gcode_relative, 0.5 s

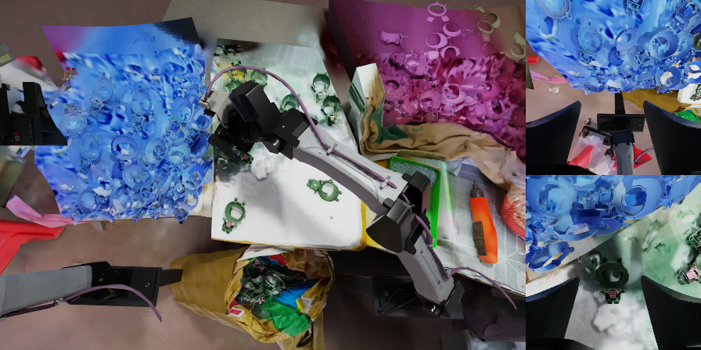R 378 110 125, 29 69 -66, 92 -40 -2, 86. L 276 448 311, 44 1 -90, 2 -100 0, 87. Camera 74 11 705, 34 1 -94, 3 -100 0

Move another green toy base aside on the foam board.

T1 G91 G1 X3.3 Y5.5 Z-27.0 A0.0 B-0.1 C0.4 S87.0
